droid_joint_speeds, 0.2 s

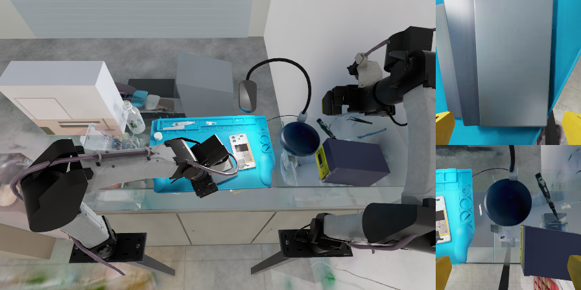R joints -12 77 97 -82 -6 -10, 280 -351 301, 47 2 -88, 0 -100 -2, 94. L joints -59 95 60 -37 -11 12, 208 28 62, 32 -15 -94, -90 -37 -24, 85. Camera -114 2 762, 52 -3 -85, -2 -100 2

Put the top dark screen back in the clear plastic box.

[0.00, 0.00, 0.00, 0.00, 0.00, 0.00, 0.00, 0.01, 0.05, -0.08, 0.15, 0.01, 0.01, 0.08]
